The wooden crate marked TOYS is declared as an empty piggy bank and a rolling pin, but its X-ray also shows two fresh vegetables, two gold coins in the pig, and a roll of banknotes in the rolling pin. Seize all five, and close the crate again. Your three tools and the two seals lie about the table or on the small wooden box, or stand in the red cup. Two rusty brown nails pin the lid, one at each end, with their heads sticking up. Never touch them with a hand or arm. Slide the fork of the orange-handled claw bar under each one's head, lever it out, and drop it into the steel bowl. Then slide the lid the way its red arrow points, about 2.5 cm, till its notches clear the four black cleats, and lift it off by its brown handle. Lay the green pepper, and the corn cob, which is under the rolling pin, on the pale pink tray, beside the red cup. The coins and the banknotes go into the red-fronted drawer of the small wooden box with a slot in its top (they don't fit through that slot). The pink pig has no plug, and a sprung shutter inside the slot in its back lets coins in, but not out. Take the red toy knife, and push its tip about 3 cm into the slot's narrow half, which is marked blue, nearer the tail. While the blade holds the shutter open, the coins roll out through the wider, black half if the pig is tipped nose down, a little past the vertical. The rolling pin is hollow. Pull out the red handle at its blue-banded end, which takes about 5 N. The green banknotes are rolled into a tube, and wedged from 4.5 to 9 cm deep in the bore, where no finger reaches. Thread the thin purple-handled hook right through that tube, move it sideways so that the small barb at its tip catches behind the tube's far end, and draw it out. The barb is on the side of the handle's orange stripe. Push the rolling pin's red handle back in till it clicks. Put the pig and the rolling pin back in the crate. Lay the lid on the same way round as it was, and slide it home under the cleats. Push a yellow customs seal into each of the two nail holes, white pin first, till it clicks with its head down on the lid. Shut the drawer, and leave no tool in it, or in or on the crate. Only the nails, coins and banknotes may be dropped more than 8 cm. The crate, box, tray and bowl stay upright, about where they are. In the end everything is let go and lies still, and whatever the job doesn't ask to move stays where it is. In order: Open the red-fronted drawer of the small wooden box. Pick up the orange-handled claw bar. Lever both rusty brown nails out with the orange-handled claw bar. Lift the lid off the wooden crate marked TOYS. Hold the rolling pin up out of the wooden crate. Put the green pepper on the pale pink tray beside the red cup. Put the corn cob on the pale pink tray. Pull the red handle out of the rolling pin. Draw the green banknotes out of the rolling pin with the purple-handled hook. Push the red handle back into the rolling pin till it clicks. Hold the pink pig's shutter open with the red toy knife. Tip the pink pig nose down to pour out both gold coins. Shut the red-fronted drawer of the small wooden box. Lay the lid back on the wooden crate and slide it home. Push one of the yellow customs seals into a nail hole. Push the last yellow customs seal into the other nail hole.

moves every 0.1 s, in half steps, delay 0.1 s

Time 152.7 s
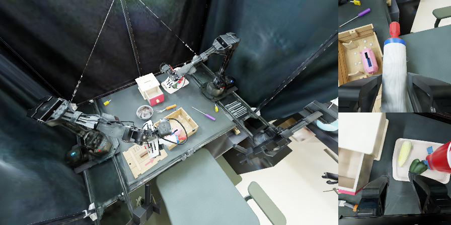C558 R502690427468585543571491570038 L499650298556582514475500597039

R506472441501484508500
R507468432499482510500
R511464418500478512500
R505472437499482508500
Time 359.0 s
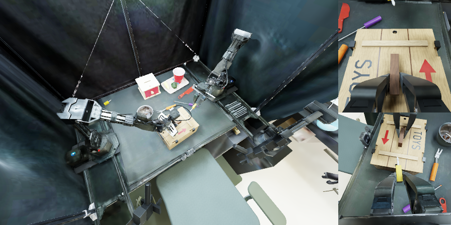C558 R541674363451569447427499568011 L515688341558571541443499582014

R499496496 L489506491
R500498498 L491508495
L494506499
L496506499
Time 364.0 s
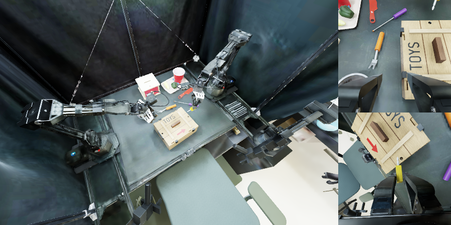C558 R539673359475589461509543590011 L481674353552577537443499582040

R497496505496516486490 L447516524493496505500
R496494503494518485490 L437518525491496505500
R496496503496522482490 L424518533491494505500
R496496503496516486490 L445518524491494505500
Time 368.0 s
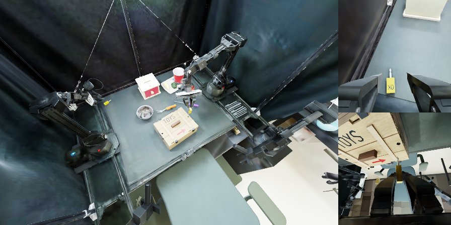C558 R535672354510581442598503522011 L379691398552568552431497572040

R507518509499506494490 L485530510501494492500
R509520509 L495528507501496492500
R509520509 L499530504499498494500
R509518509 L500530500497496492500
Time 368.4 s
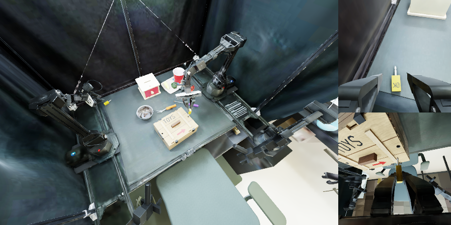C558 R535674354510580441598501519011 L377695399552566554430496571040

R509518509 L502530498497496492500
R509518507 L503530495497496492500
R509516509 L503530495497496492500
R509512509 L503526495497496492500
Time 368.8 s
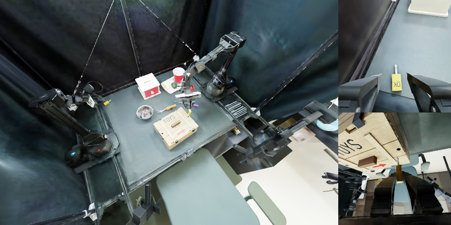C558 R534676354510580441598501519011 L376698400552566555430496571040

R509508509 L503520495497498492500
R511508509 L501516496497498492500
R511506509 L503514495497498494500
R509504509 L502514498497498494500
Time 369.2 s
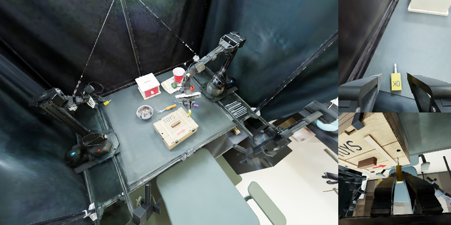C558 R535677354510580441598501518011 L377699399552566554430497571040

R511506507 L504512497497498494500
R509504509 L504512497497498494500
R509504509 L504512497497498494500
R511504507 L504512497497498494500
R509504509 L504512497497498494500
R509504509 L504512497497498494500
R511504507 L504512497497498494500
R511504507 L504512497497498494500
R509504509 L504512497497498494500
R509504509 L504512497497498494500
R511504507 L504512497497498492500
R509504509 L504512497497498494500
R509504509 L504510497497498494500
R509504509 L504512497497498492500
R509506509 L504512497497498492500
R509504509 L504512497497498492500
R507504505 L504510497497498494500
R505500503 L502512498497496494500
R504498501 L504512497497498494500
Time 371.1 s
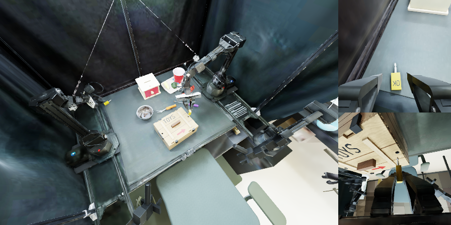C558 R535678355511580441598500518011 L377699399552566554430497571040

R504498501 L504510497499498494500
R502498502 L504510497497498492500
R503500506 L504510497497496492500
R503504506 L504510497497498492500
R503506506 L504510497497498494500
R503508506 L504510497497496494500
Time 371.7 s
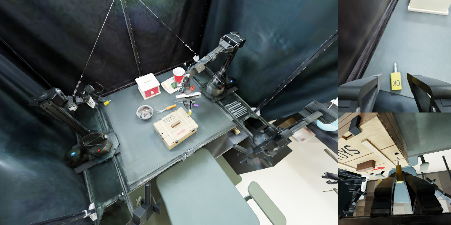C558 R536679355512580441598499518011 L377699399552566554430497572040

R502510502 L502512498497496494500
R502512502 L504510497497496492500
R502514502 L504510497499498492500
R502516502 L504510497497498492500
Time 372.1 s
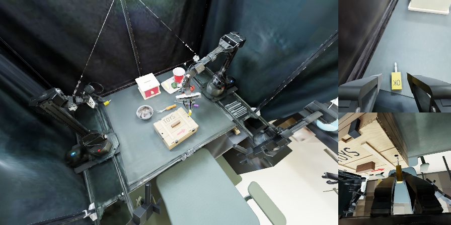C558 R536680355511580441598500518011 L376699399552566554430496571040

R500516500 L504510497497498494500
R500516500 L504510497497496494500
R502520502 L502510498497496494500
R502522502 L504512497497496492500
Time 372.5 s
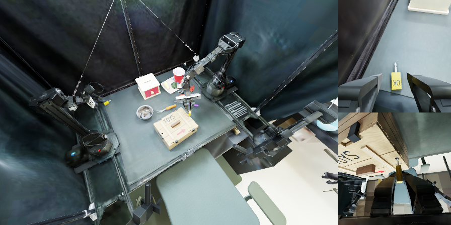C558 R535682355511580441598500518011 L376699399552566554430496571040

R505524503 L506510497497498492500
R505524503 L506510497499498492500
R507524507 L504510497497498492500
R507524509503498495490 L504510497497496492500
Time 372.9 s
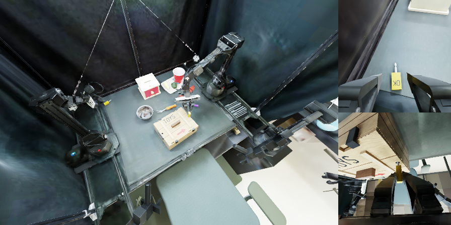C558 R535685355510580440598501518011 L376699399552566554430496571040

R507518509 L504510497497496494500
R507520509506498497490 L504510497497498494500
R510524511506496497490 L504510497497498492500
R510524511506496497490 L504510497497498492500
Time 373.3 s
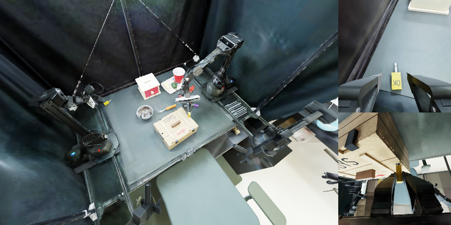C558 R535686355511579440598500518011 L376699399552566554430496571040

R512530512507496495490 L504510497497496492500
R512532514507498495490 L504510499499496494500
R512524512507498495490 L504510497499498494500
R512522512507498495490 L504512497497498494500
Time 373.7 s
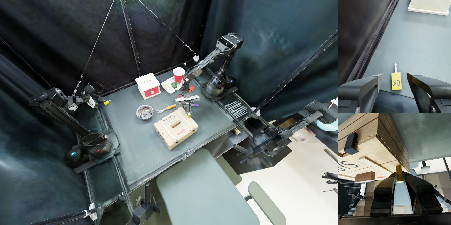C558 R535688355511580441598500518011 L376699399552566554430497571040

R512522512507496495490 L504510497497498494500
R512524512507498495490 L504512497497498492500
R510522513508498497490 L504510497497498492500
R512522510508498497490 L504510497497498494500
R512524512507496495490 L502510498497498494500
R512522512507496495490 L502510498497496494500
R512522512507496495490 L504510497497496494500
R510522513508498497490 L504510499497496492500
R512524512507498495490 L504510497497498492500
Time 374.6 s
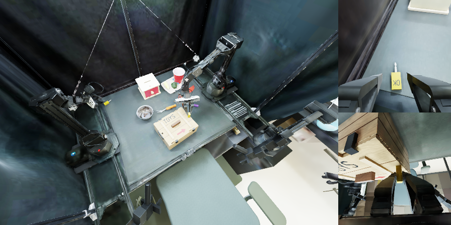C558 R535688355511580441598500518011 L376699399552566554430496571040

R512522510508498497490 L504510497497498492500
R512524512507496495490 L504510499499496492500
R512524512507496495490 L502510500499496494500
R512522512507496495490 L504510497497498494500
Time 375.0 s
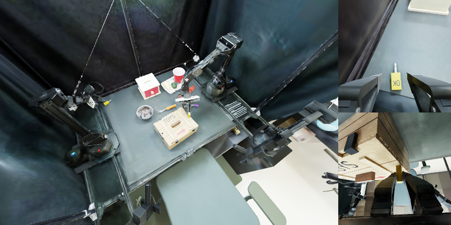C558 R535688355511580441598500518011 L376699399552566554430497571040

R512522512508498497490 L503512495497498494500
R512522512508498497490 L503512495497498494500
R512522512508496497490 L504510497497498492500
R512522512507496495490 L504510497497496492500
R512524512507496495490 L504510497497498494500
R512524512508498497490 L504512497497498494500
R512524512507498495490 L502510498497498494500
R512522512507496495490 L504510497497498494500
R514524512507496495490 L504510497497498494500
R512524512508496497490 L504510499499496492500
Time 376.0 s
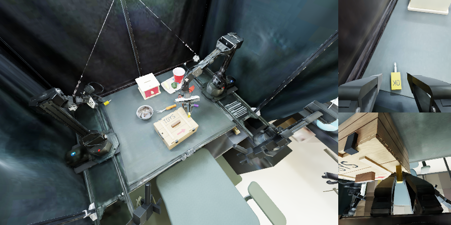C558 R535688355511580441598500518011 L376699399552566554430496572040

R512522512508498497490 L504510499497496492500
R512522510508498497490 L504512497497496492500
R512524512507496495490 L504510497497498494500
R512522512507496495490 L504510497497498494500
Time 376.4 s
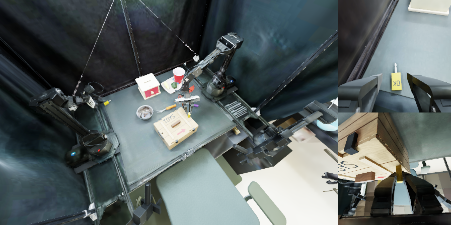C558 R535688355511580441598500518011 L376699399552566554430497571040

R505510507504498497522 L504522497497496492500
R500498500500498500522 L506532499497496490500
R500498500500500500516 L508542497496496488500
R498496498 L506544497497496490500
L505544495497496492500
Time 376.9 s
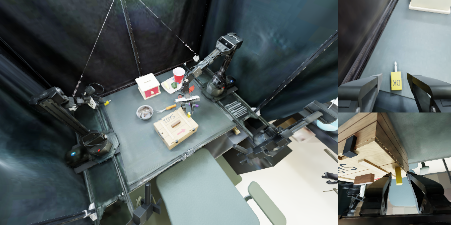C558 R536689356512580442598499519030 L377703400553565555430498571040

R500496498 L503540495497496492500
R496470501 L505540495497498492500
R491444505497500505500 L503540495497498494500
R491432509 L503530494497496494500
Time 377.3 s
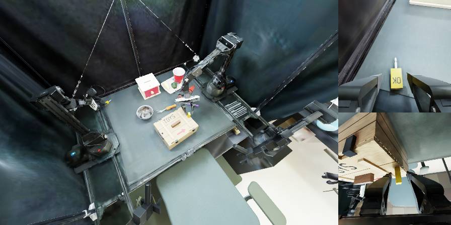C558 R536687356513580442598499519031 L377708400553565555430498571040

R492430513499502504500 L503522494497496494500
R504442526500512500500 L505516493495496493500
R511454535500516500500 L505514493495496493500
R511468533500516500500 L505514493497496492500
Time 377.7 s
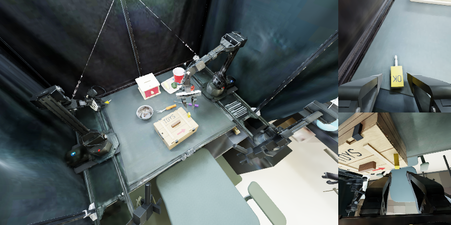C558 R536677359510580441599500515031 L377709400553565555430497571040

R515480532502514500500 L505514493497498494500
R514488528502512500500 L505514493497498492500
R514490526502512498500 L505514493497498494500
R511494523500512498500 L505514493497498494500
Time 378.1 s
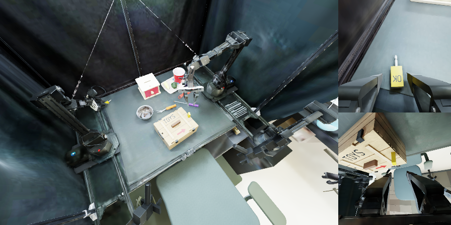C558 R537672364504580440600500507031 L377709400553565555429498571040

R509496519500510498500 L505514493497498494500
R508496515502508498500 L505512493497498494500
R508496515502508498500 L505512493497496492500
R508496517502508500500 L505514493495496493500
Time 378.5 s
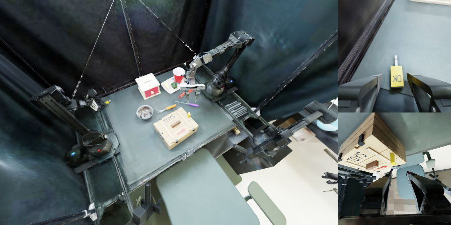C558 R539671367501580440600500502031 L377709400553565555430497571040

R506498513500506498500 L505512493497496492500
R503500508 L505514493497498494500
R503502504 L505512493497498494500
R504504501 L505512493497496494500
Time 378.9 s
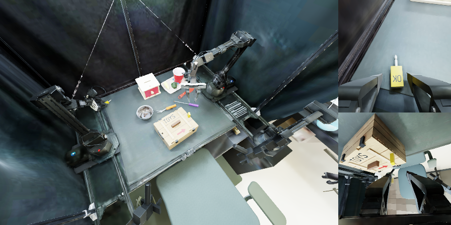C558 R539670369499580440600500499031 L377709400553565555429497571040

L505512493497498494500
R502504502 L505512495497498494500
R502504502 L505510495497498494500
R502504502 L505510495497498494500
L505512495497498492500
R502504500 L503512495497498494500
L505512495497498494500
L503512495497498494500
R504502499 L503512495497498494500
L504510497497496494500
L503510495497496494500
R502504500 L504510497497498494500
L505510495497498492500
L505510495497498492500
L504510497497498494500
L503512495497496494500
L502510498497496494500
L504510497497496492500
L505510495497496492500
L505510495497498494500
L504510497497498494500
L505510495497498494500
L506510497497498494460
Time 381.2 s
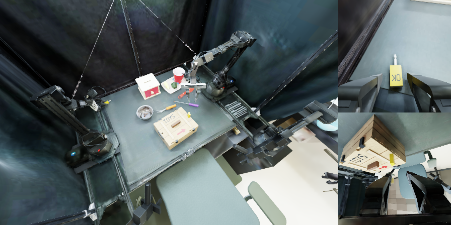C558 R539670369499580440600500498031 L377710400553565554430498571040

L505510495497498494460
L504510497497498494475
L504510497497498494482
L504510497497498494482
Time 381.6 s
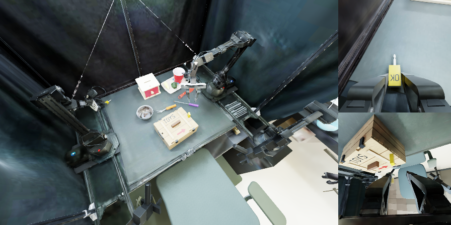C558 R539670369499580440600500498031 L377710400553565554430498571019

L504510497497498494482
L504510497497496494490
L504508497499498494490
L503510495497498494490
L503510495497498494490
L500478500499498496490
L499446504502498498490
L519434491494494501490
L543440476486492500490
L567458462478492501490
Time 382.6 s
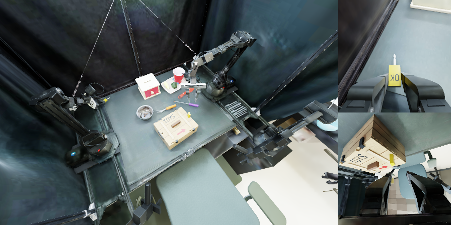C558 R539670369499580440600500498031 L378701399551567554427499569019

L573472455476490503490
L572478454474490504490
L548492469482494501490
L548492469482492503490
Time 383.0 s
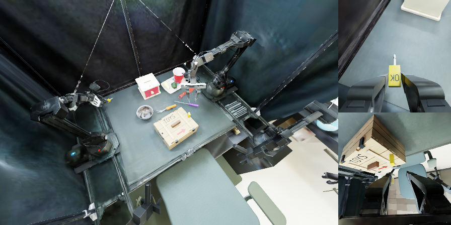C558 R539670369499580440600500498031 L389693392545575548423506564019

L555490462476488501490
L569484456474490504490
L571484456473490506490
L569482456473490506490
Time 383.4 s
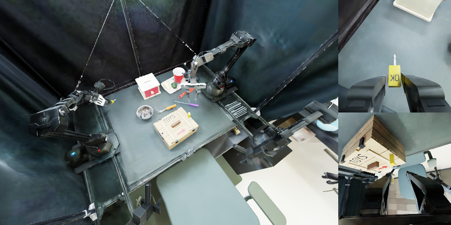C558 R539670369499580440600500498031 L399689386540582541418511556019

L569482458473490506490
L567484460473490506490
L567482462473490506490
L565482463473492506490
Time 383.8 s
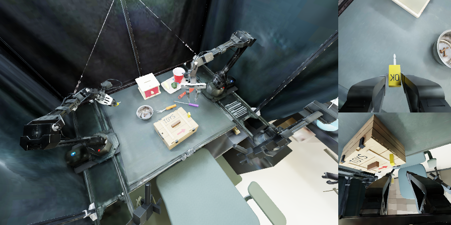C558 R539670369499580440600500498031 L411685378534589530413517546019

L567486460473492506490
L569488460471490506490
L569490462471490508490
L569488462471490508490
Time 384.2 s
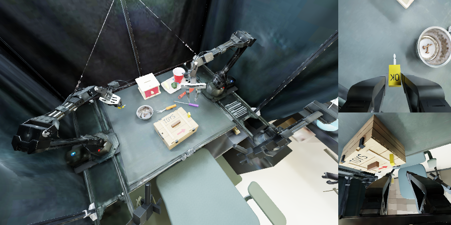C558 R539670369499580440600499498031 L423681371529594518409521536019

L569490460469490508490
L569490460471490508490
L569490460469490506490
L573490459469490506490
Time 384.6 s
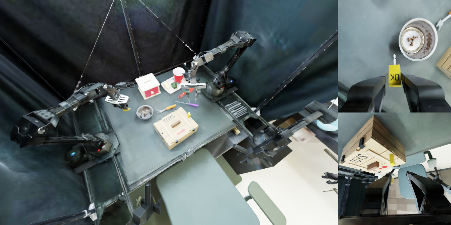C558 R539670369499580440600499498031 L435678363524597504406522525019

L571490460469490508490
L573492457469490508490
L575492455469488508490
L573494457469488506490
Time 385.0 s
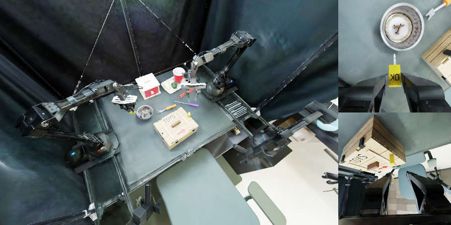C558 R539670369499580440600499498031 L446675356520597490403522514019

L573492457469490506490
L573494457467488509490
L573492455469490508490
L575494455469490508490
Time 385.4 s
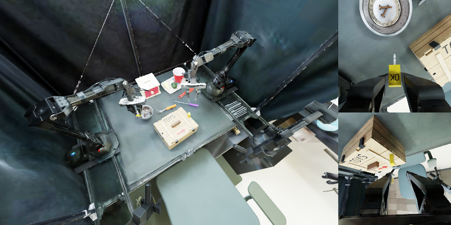C558 R539670369499580440600499498031 L458672348518595475402519502019

L576494455469488508490
L573494455469488508490
L575494455469488506490
L574496453467488507490
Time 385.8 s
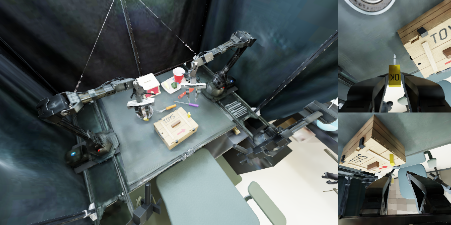C558 R539670369499580440600499498031 L470670340517591461401515492019

L575498455469488508490
L575496455469488508490
L571498456469488508490
L563498461473490506490
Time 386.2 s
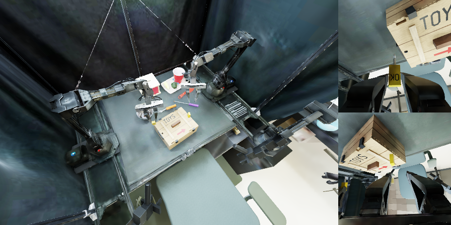C558 R539670369499580440600499498031 L482668333517584448402509481019

L546500471478494505490
L535512479484496504490
L528524482486496504490
L526528484486496504490
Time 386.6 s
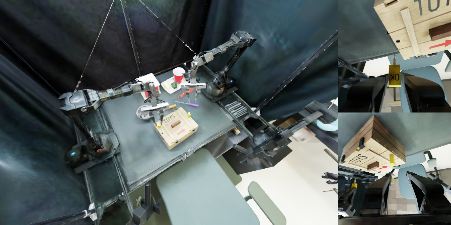C558 R539670369499580440600499498031 L489668328517579441403504477019

L519522489490496503490
L511522492492498503490
L507524495494498503490
L503530494494500503490
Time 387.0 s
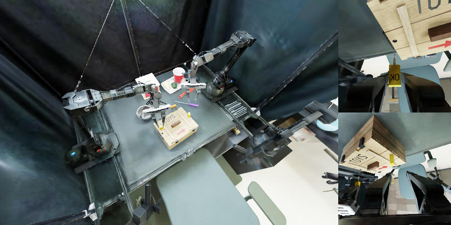C558 R539670369499580440600499498031 L491670327518577439403503475019

L501532494494500503490
L501530492492500503490
L501528494492500503490
L501524494494500503490
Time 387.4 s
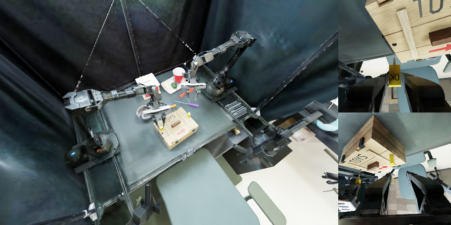C558 R539670369499580440600499498031 L492673327519577439403503475019

L501518496494500503490
L501514496494500503490
L501514494494500503490
L501514494494500503490
L499514494494502503490
L499512494494502503490
L501512494495500505490
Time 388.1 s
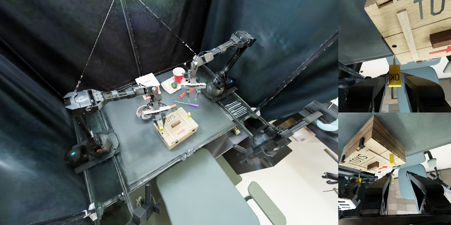C558 R539670369499580440600499498031 L492674327519577439403503475019

L501514496494500503490
L501514496494500503490
L501512494495500505490
L499512494495500505490
L501514496494500503490
L501512496494500503490
L501512496494500503490
L501512496494500503490
L501512496494500503490
L501512496495500505490
L501512494494500503490
L501512496494500503490
L501512496494500503490
L501512496494500503490
L501512494494500503490
L501512494494500503490
L499512496494500503490
L501516494494500503490
L501522492494500503490
L503526492494502503490
L503528492494502503490
L501530492495500505490
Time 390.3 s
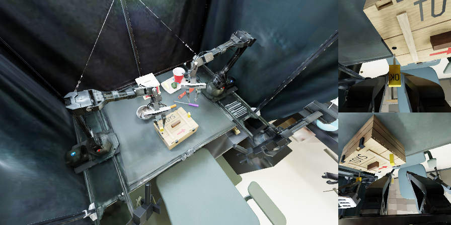C558 R539670369499580440600499498031 L492676327519577439403504475019

L501530492494500503490
L501530492494500503490
L501528494494500503490
L501526492494500503490
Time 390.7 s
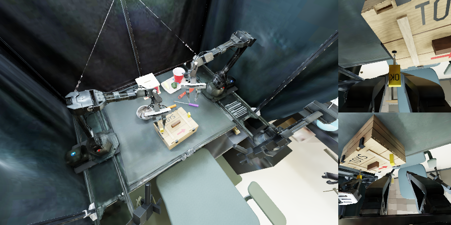C558 R539670369499580440600499498031 L492678327519577439403504475019

L499526494494500503490
L499526494493500505490
L499526494493500505490
L499526494494500503490
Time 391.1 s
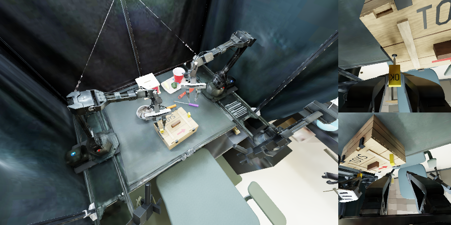C558 R539670369499580440600499498031 L492681327518577439403503475019

L501526494
L501522494494500503490
L501518492494500503490
L499516494494500503490
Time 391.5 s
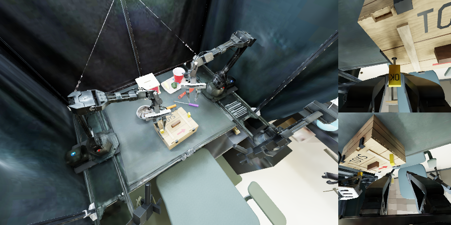C558 R539670369499580440600499498031 L492682327519577439403503475019

L499516494494500503490
L499514494494500503490
L499514494494500503490
L499514494494500503490
L499514494494500503490
L499514494494500503490
L499512494494502503490
L499514494495500505490
L499514494494500503490
L501512494494500503490
L501512494494500503490
L499512494495500505490
L499512496494500503490
L501512496494500503490
L499514494494500503490
L501512494
L501512496494500503490
L499510496494500503490
L499512494494500503490
L499512496494500503490
L501510494494500503490
L499512496494500503490
L502518498493500505490
L502522502491498505490
L502526502491498505490
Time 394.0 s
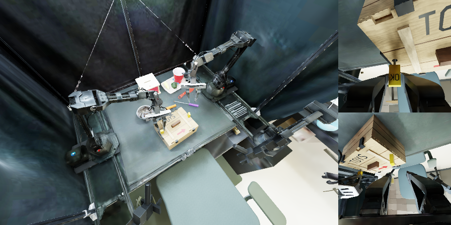C558 R539670369499580440600499498031 L492684327518577438403502475019

L498528500491500505490
L496532501493502507490
L494534501495500507490
L496526501497500506490
